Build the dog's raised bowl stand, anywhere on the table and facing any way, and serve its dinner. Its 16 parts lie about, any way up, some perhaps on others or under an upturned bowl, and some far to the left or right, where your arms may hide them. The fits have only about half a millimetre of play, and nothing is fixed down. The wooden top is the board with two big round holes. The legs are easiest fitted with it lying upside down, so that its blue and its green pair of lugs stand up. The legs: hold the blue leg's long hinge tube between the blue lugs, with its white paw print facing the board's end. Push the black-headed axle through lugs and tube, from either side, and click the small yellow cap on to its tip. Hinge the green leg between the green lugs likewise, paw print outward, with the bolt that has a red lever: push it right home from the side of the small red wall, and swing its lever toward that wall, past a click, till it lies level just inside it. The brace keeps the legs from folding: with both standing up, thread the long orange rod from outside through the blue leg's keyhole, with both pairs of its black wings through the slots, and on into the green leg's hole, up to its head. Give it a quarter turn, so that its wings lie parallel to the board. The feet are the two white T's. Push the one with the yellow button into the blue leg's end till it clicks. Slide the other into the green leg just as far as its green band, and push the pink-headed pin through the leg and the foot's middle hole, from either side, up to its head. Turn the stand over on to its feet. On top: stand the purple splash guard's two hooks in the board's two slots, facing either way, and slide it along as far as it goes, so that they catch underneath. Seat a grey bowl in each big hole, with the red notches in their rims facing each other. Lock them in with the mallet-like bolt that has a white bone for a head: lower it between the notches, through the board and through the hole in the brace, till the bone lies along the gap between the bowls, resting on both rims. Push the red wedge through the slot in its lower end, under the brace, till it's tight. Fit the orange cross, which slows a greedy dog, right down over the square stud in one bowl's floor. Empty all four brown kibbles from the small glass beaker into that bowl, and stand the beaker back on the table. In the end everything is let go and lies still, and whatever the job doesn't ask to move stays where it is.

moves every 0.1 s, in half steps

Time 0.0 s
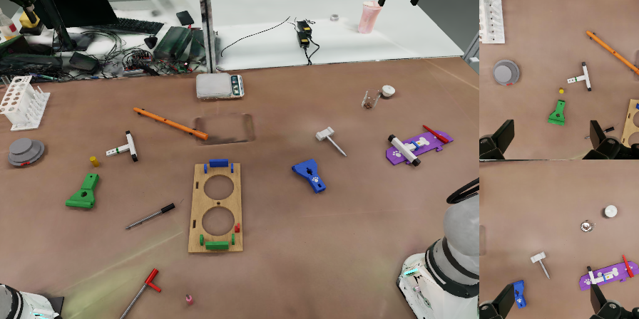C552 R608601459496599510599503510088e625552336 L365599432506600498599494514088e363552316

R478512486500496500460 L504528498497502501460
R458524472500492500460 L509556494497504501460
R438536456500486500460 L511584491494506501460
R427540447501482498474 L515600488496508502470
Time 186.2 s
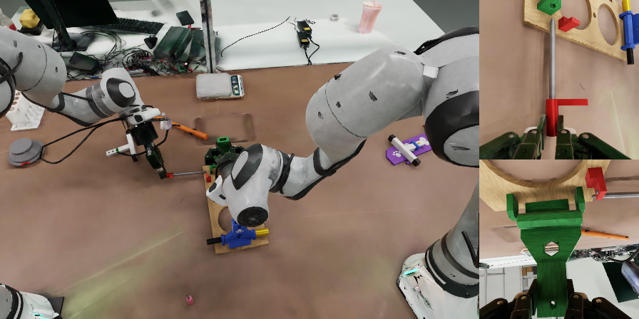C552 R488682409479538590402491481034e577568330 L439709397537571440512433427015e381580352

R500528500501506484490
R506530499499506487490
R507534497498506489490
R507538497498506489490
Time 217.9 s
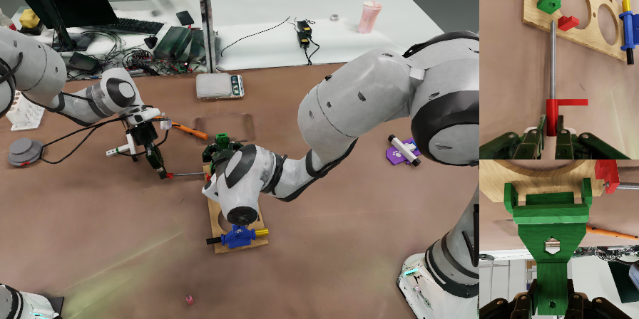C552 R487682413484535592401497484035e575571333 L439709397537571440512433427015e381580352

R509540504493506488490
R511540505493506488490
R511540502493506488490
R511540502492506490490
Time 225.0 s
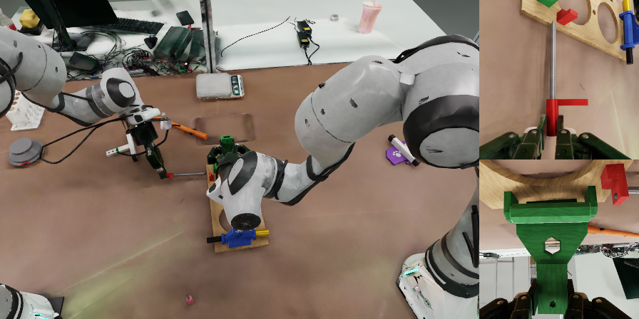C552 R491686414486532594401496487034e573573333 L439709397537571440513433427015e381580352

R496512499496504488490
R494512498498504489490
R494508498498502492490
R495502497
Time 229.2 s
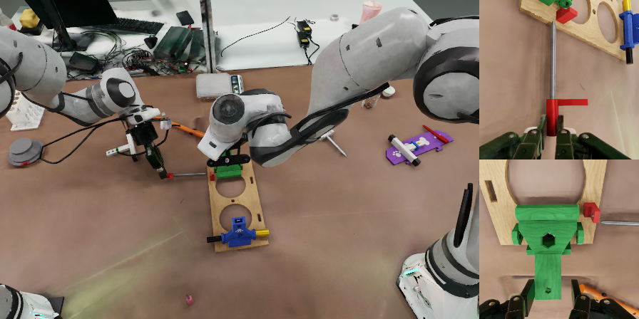C552 R488692416493589546401499486047e585570349 L439709397537571440512433427015e381580352

R511484498
R512492496
R512500493
R510504492
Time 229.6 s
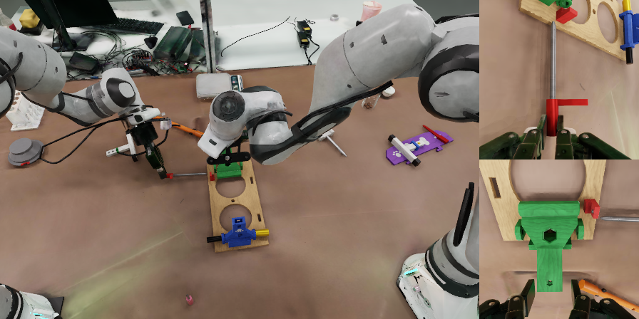C552 R489690416493589546401500486047e586569348 L439709397537571440512433427015e381580352

R509504494
R504502498
hold
hold
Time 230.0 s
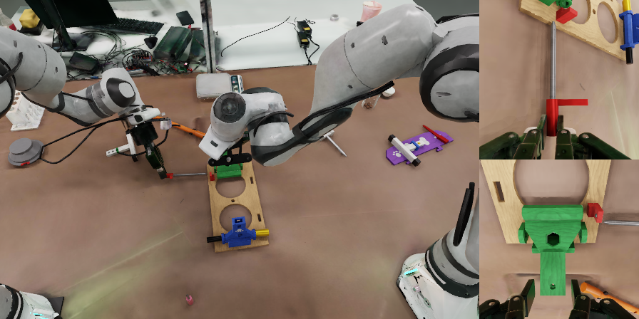C552 R490691415494589546401500486047e586569348 L439709397537571440512433427015e381580352

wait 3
R499502502493502500508
R499506504486502500508
R497508508473500497507
R496508514466498497500
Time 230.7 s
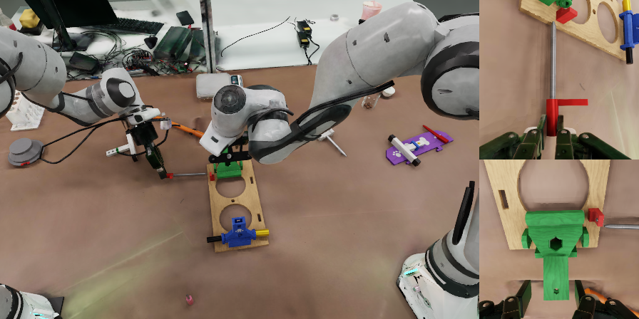C552 R491691414495592540401500488055e587569349 L439709397537571440512433427015e381580352

R488510518462498496500
R481516521459498497500
R476524522456498497500
R468532522455498499500
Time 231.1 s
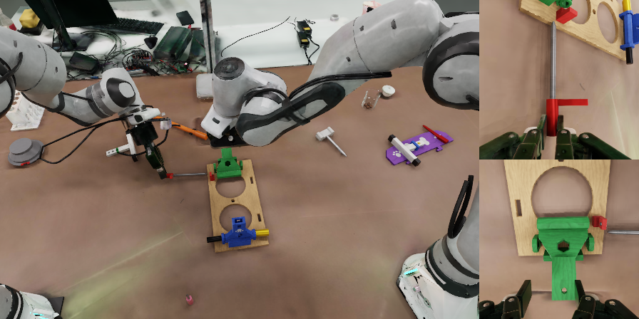C552 R494690415499598518401501488054e590571355 L439709397537571440512433427015e381580352

R467534524453500498500
R466534526453500498500
R466532526460500500500
R466530526463500502500
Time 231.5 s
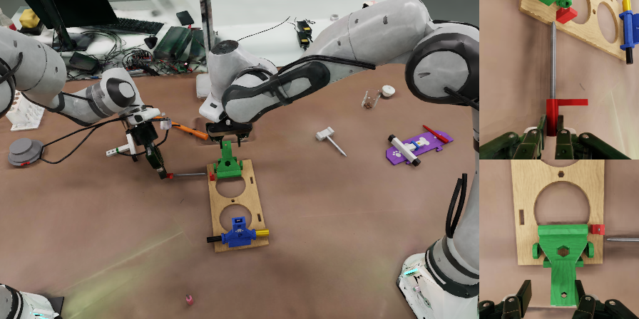C552 R493692416502600497401501488054e589578363 L439709397537571440512433427015e381580352

R468532522476500503500
R472534517486500503500
R477536513493502503500
R480534508
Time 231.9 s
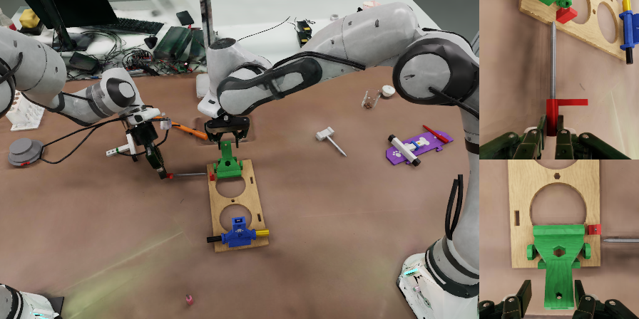C552 R492695417502599490401500488054e588583366 L439709397537571440512433427015e381580352

R483532511
R481528514
R483526515
R482524517
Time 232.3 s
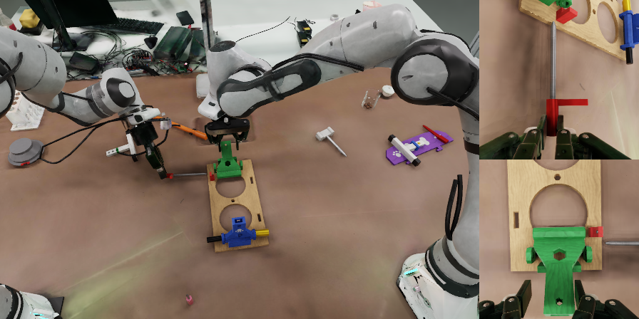C552 R492697416502599489401501488054e588583367 L439709397537571440512433427015e381580352

R482522517
R481520518
R481520518
R481520518
R481520518
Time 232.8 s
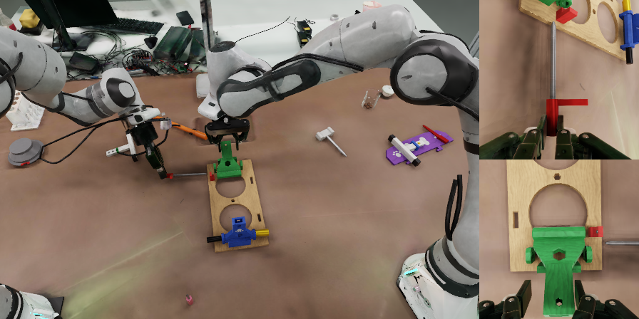C552 R492697416502599488401500488054e587584367 L439709397537571440512433427015e381580352

R482518517
R484514513
R489508509
R494502506
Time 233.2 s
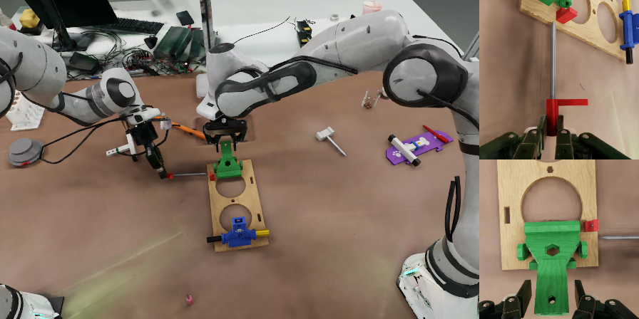C552 R490700418500599487401499489054e586587369 L439709397537571440512433427015e381580352

R499496502
R502494501
R506494502
R508496503
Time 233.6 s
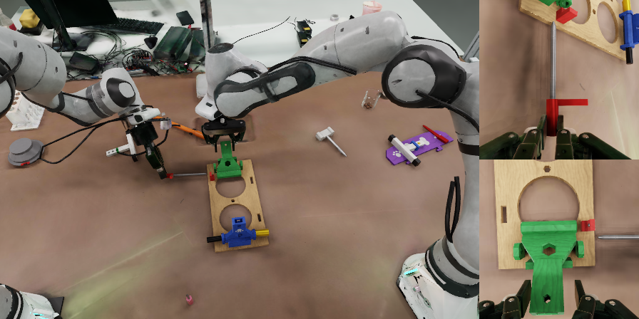C552 R489700418500599488401499489054e586588369 L439709397537571440512433427015e381580352

R509498501
R507496500
R507496500
R507496497
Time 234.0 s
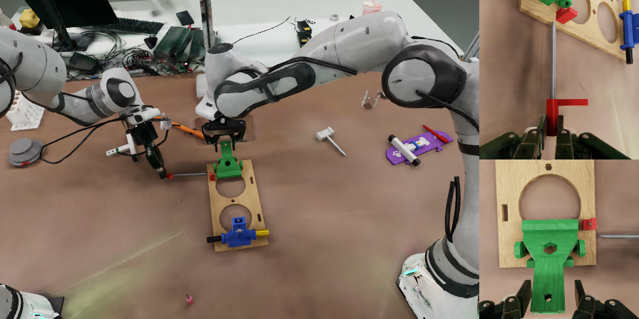C552 R489700418500599488401499488054e586588369 L439709397537571440512433427015e381580352

R507496497
R507498497
R507498497
R507500497
R507500497
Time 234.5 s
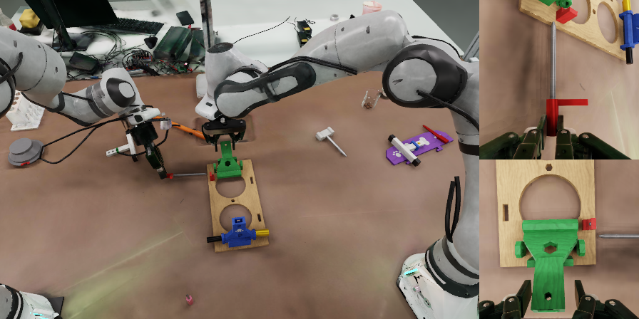C552 R489699418500599489401499488054e586587369 L439709397537571440512433427015e381580352

R507502497
R506502499
R504500501
hold
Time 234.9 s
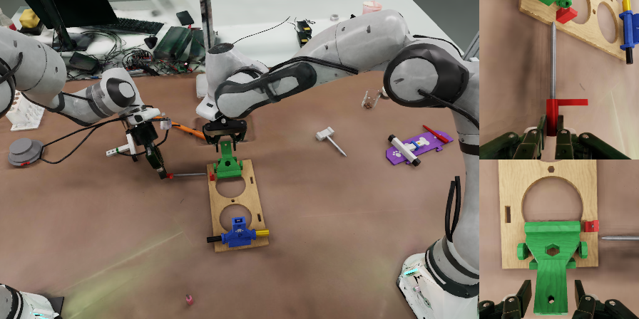C552 R490699418501599488401500488054e586587369 L439709397537571440512433427015e381580352

R501500503499500502460
R499500502499500502460
R497500501499500502460
R496500499499500502462
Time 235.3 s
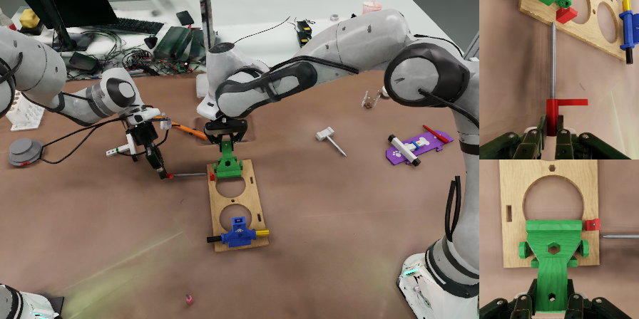C552 R490699418501599488401500488035e586587369 L439709397537571440512433427015e381580352

R497500498499500502466
R497500498499500502466
R497500498499500502466
R497500498
R497500498
R497500498
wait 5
R498498499501498498490
R498494499505494496490
R500488500509494497490
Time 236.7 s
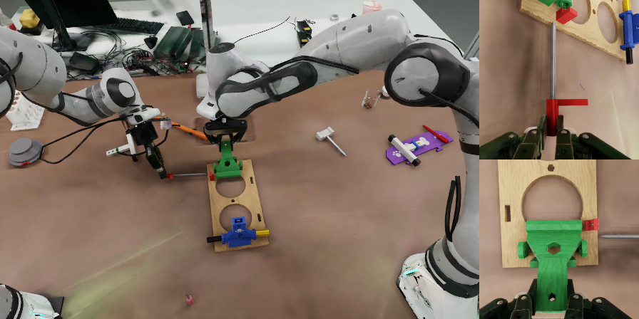C552 R490699418500599489401499488035e587586369 L439709397537571440512433427015e381580352

R502482501516496498490
R504478505523496498490
R507476507527498499490
R509478508526500498490
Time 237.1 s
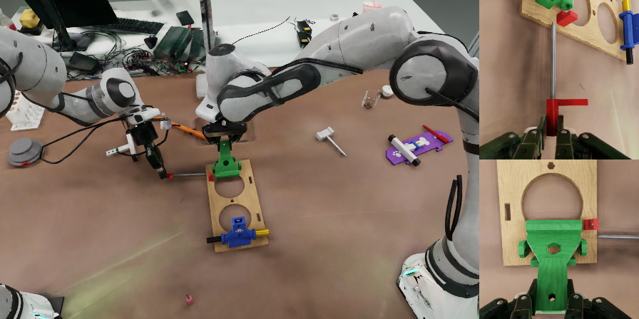C552 R489698418499600494401498486035e587584367 L439709397537571440512433427015e381580352

R512482508522500495490
R512488510518500495490
R511492512513500494490
R509496515511500495490
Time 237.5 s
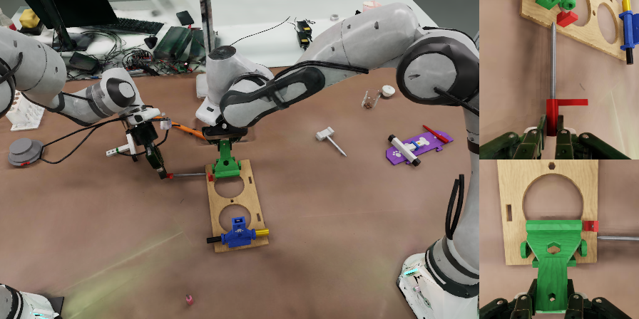C552 R489696416498600499401498486035e588581365 L439709397537571440512433427015e381580352

R508496517511502495490
R508496517511502495490
R506496513508502496490
R504496508
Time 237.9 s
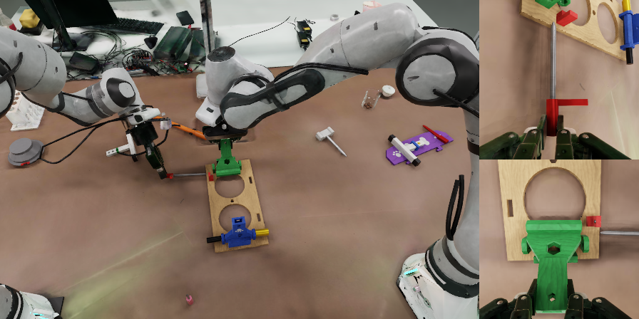C552 R489696418500600503401500486035e587580364 L439709397537571440512433427015e381580352

R504496505
R503498502
hold
hold
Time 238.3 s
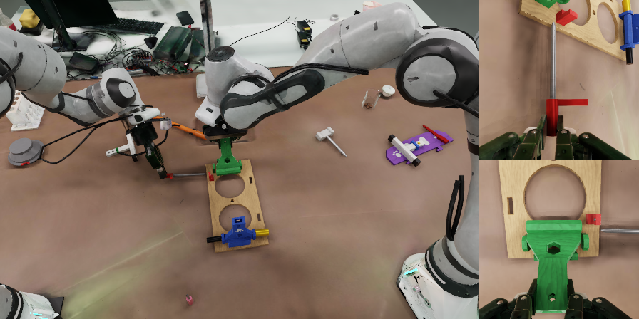C552 R490695419500600504401501487035e587580363 L439709397537571440512433427015e381580352

hold
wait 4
R498502499498498499490
R494500498
R493500500502496501490
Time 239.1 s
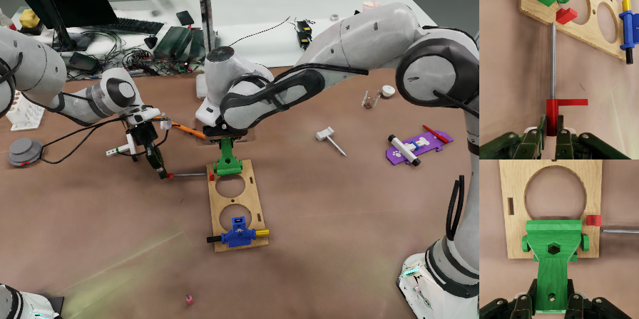C552 R490695419501600504401501486035e587580363 L439709397537571440512433427015e381580352

R493498500
R493496500508496503490
R491494499511498502490
R492490497514498504490
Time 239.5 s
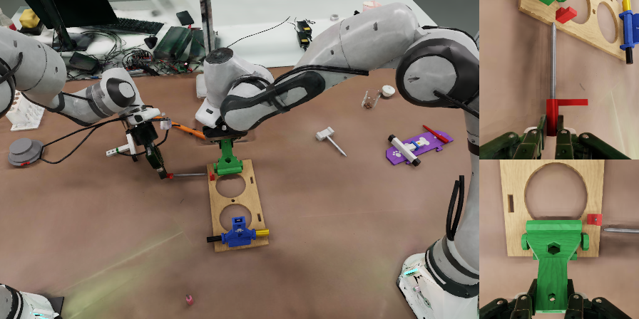C552 R490695419501600507401502485035e587580363 L439709397537571440512433427015e381580352

R492486497518500505490
R493484496522500507490
R494482494526500508490
R497478491531498508490
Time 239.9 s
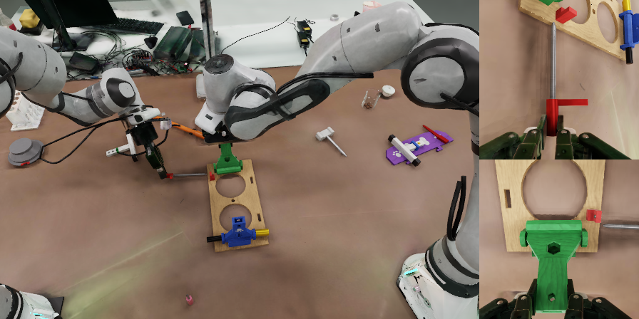C552 R489694419500598517401503486035e587577359 L439709397537571440512433427015e381580352

R499476487533498508490
R498474484538498508490
R499472483541500510490
R500474478543500511490
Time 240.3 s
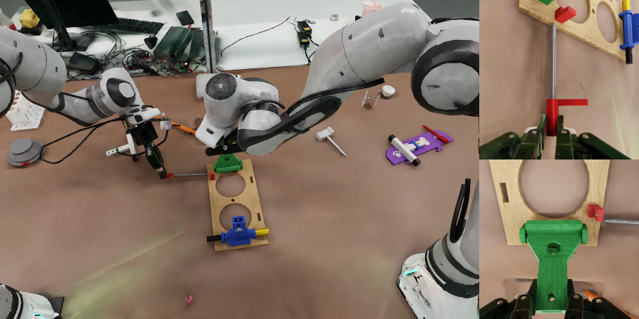C552 R489691417498593537401504486035e586572352 L439709397537571440512433427015e381580352

R501474477543498511490
R501476477539498509490
R500480474535498509490
R500484478528498509490
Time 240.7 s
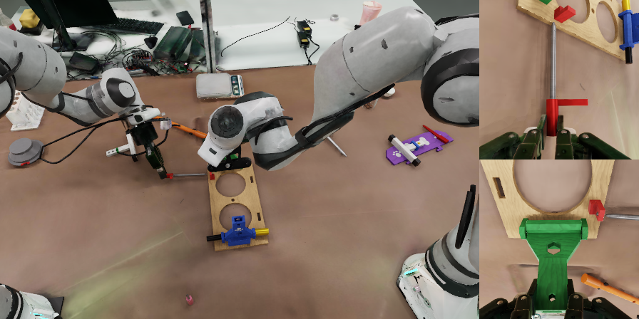C552 R490689415495582556401503487035e585568345 L439709397537571440512433427015e381580352

R499486480526498508490
R499486480524498507490
R498488482523498505490
R498488482519498503490
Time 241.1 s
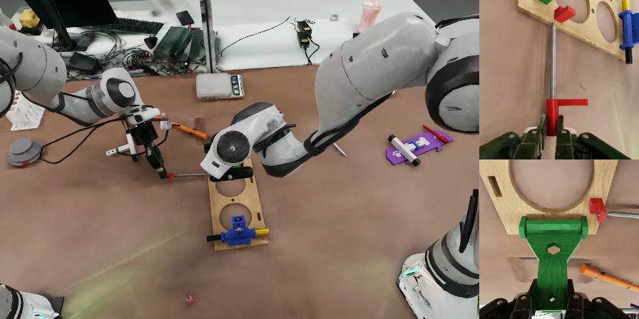C552 R490688413492575565401502487035e584567341 L439709397537571440512433427015e381580352

R497490486513498502490
R498492489506498502490
R496492492
R497494493
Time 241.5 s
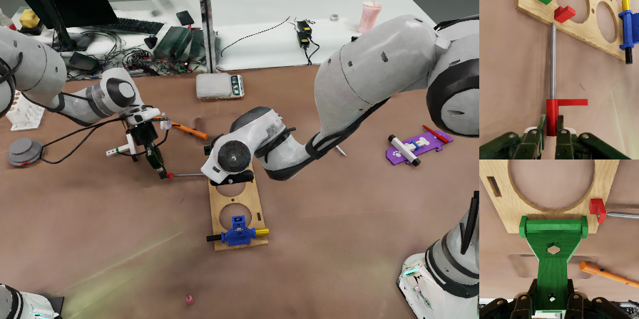C552 R490688412492572569401502487035e583567340 L439709397537571440512433427015e381580352

R497494493
R497496493
R497496493
R497498493
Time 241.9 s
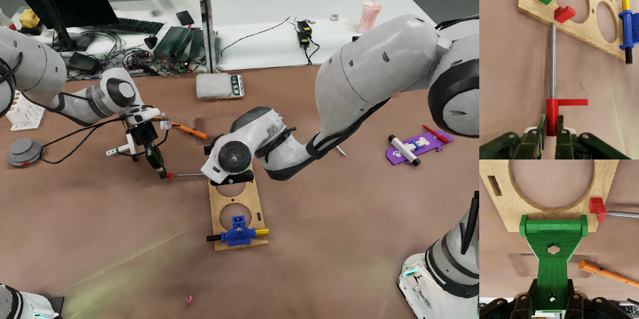C552 R490687412492571569401502486035e584566339 L439709397537571440512433427015e381580352

R496498495
R497500498
hold
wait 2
R499502502502500501490
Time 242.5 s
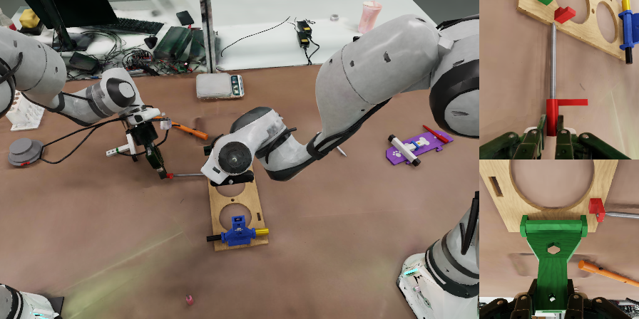C552 R490687411491571570401502486035e584566339 L439709397537571440512433427015e381580352

R502504504
R501504506503502502490
R501504506
R499504504
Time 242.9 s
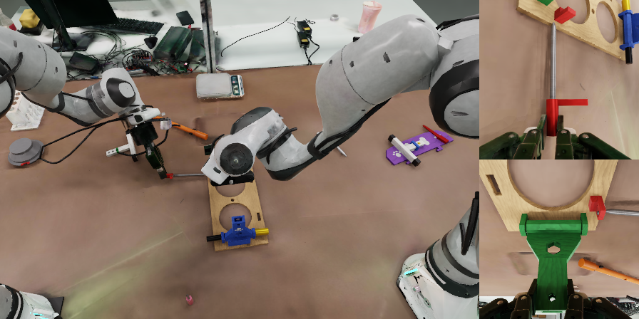C552 R490687412491570570401501486035e584566339 L439709397537571440512433427015e381580352

R499504504
R499504504
R499504504
R499504504
R498504503
R498504503
R498504503
R498504503
R498504503
R498504503
R498504503
R498504503
R498504503
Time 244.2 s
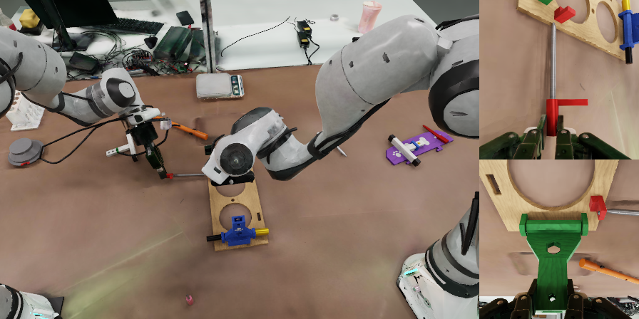C552 R491687412491570570401501487035e584566339 L439709397537571440512433427015e381580352

R498502503
R496500502
R496498502
R496498502
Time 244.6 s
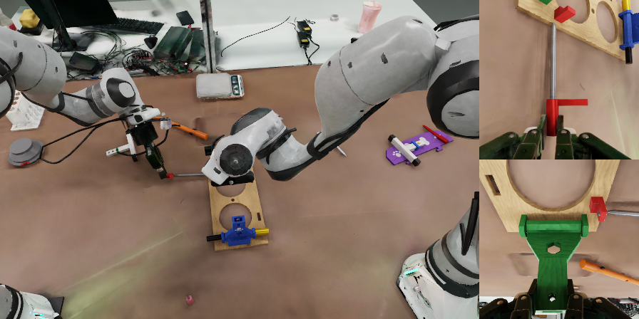C552 R491688412491570571401501487035e583567339 L439709397537571440512433427015e381580352

R496496502
R496496502
R499498502
hold
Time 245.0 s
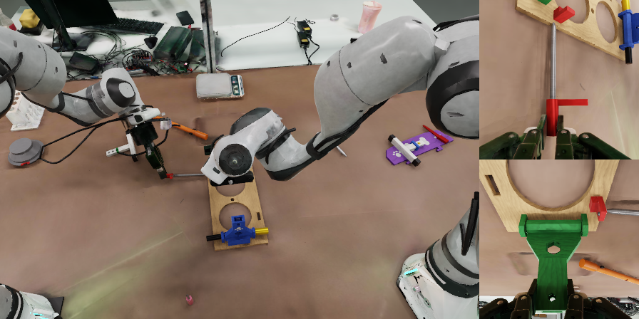C552 R490687413491570571401501487035e583567339 L439709397537571440512433427015e381580352

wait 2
L506500506502500497490
L509500511
L514500514502500494490
L518500517501500491490
L518500517500498493490
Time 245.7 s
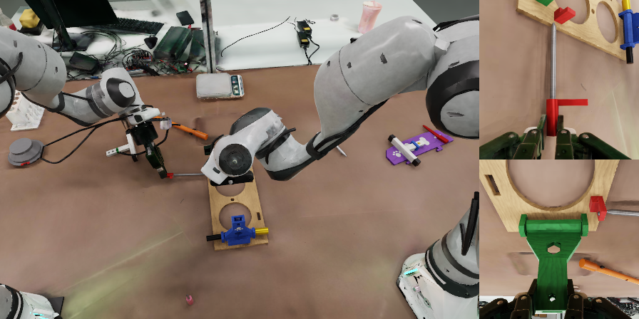C552 R490687413491570571401501487035e583567339 L439709397537572441512433426015e381580352

L523500520500498493490
L525500524499498490490
L525500524499498490490
L526502527499498490490
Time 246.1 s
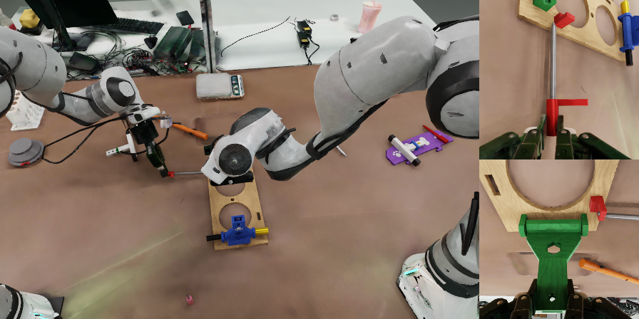C552 R490687413491570571401501487035e583567339 L440708398538572442511434426015e381580352

L527504528499498490490
L527506528499498490490
L525508524498498492490
L523510520498498492490
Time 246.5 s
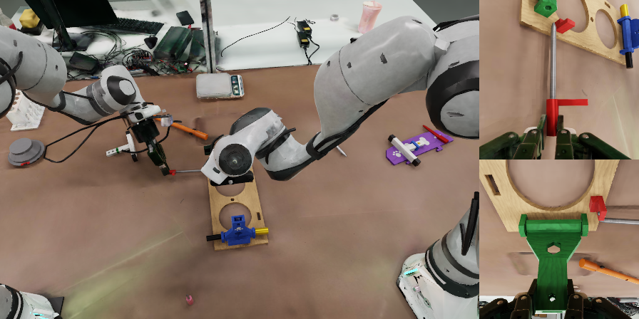C552 R490687413491570571401501487035e583567339 L441708400539572442510434425015e381580352

L519510518497498493490
L519510518497498493490
L519508518497498493490
L516508515497498493490
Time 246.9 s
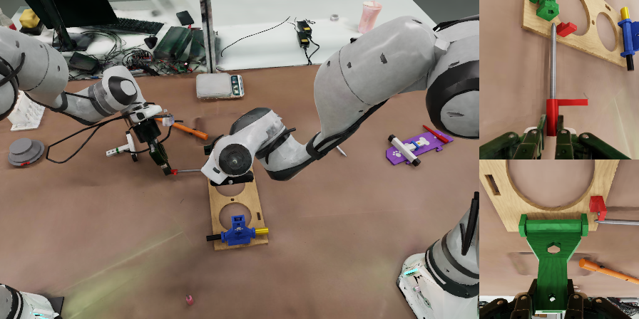C552 R490687413491570571401501487035e583567339 L443708401540571443510434425015e381582353

L509504511496498495490
L503502507
L499496502
L498492496
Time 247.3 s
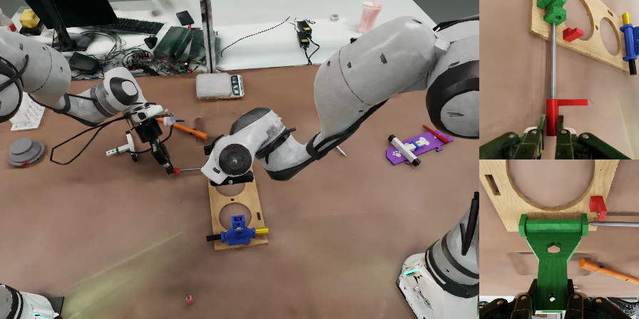C552 R490687413491570571401501487034e583567339 L444710403542570442509433426015e380584355

L499490494
L500492493
L499494494
L498496496
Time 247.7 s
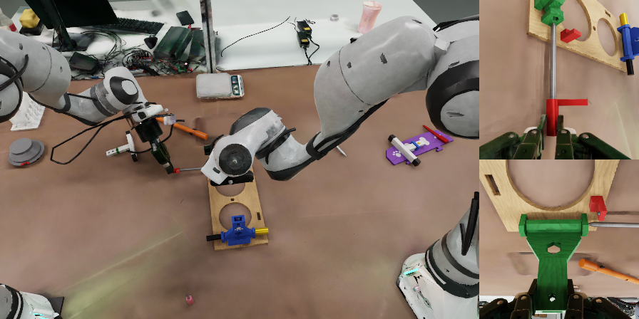C552 R490687413491570571401501487034e583567339 L444709402543569442509433427015e380584355

L498496496
L498496496
L498496496
L498496496
L496498495
L496500495
L496502495
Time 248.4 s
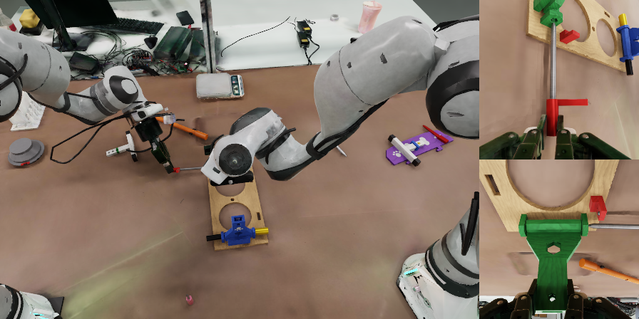C552 R490687413491570571401501487034e583567339 L444709402543569442508433426015e380584355

L496502495
L496502495
hold
hold
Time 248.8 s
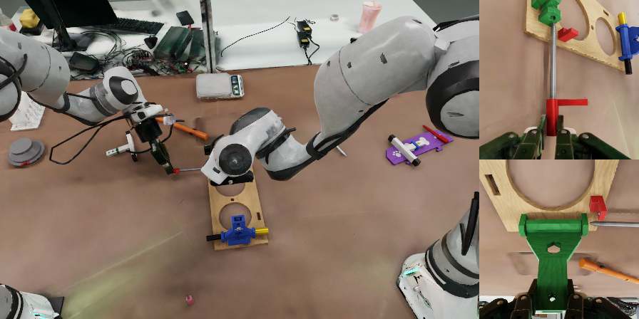C552 R490687413491570571401501487034e583567339 L444709401542569441509432427015e380584355

hold
L501502506
L504502505
L508502506
L511502505
L516504505
L517504507
L519504508
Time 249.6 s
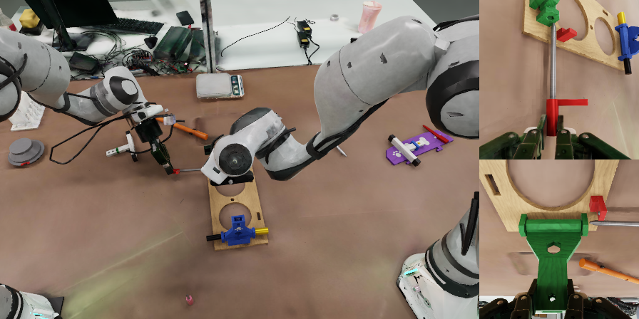C552 R490687413491570571401501487034e583567339 L444708401542569441508432427015e380583354

L519504510
L521504512
L523504513
L526504515
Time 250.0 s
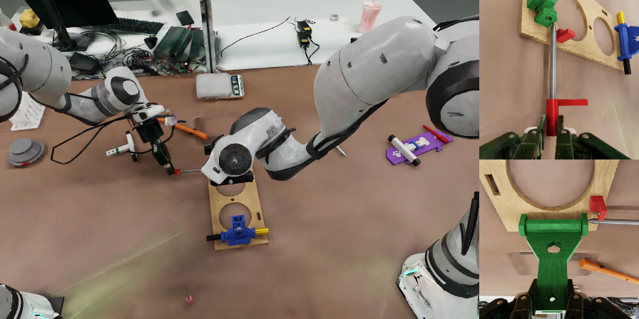C552 R490687413491570571401501487034e583567339 L445708400542569441508433427015e381583354

L528504516
L525504517
L525504517
L525504517
R497498498 L525504517
R497498498 L525504517
R497498498 L523504515
R495496497 L522504514
R492496494 L517506514
